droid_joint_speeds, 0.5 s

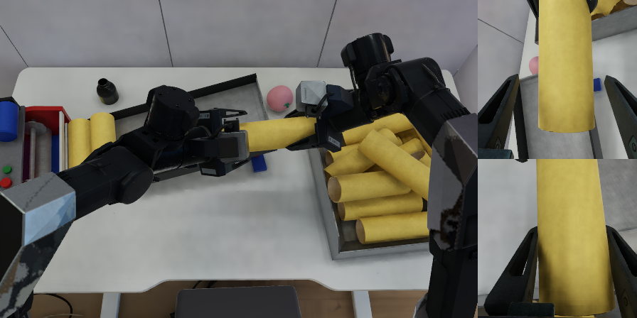R joints 15 124 -110 57 44 -68, 372 -111 246, 8 74 -67, 100 -1 10, 55. L joints -38 112 -74 -6 -20 52, 357 -18 256, 44 -75 -49, -80 -9 -59, 78. Camera -7 3 863, 47 -2 -88, -2 -100 1

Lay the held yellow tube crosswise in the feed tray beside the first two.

[0.00, 0.00, 0.00, 0.00, 0.00, 0.00, 0.57, -0.01, 0.15, -0.03, -0.10, 0.01, -0.02, 0.31]
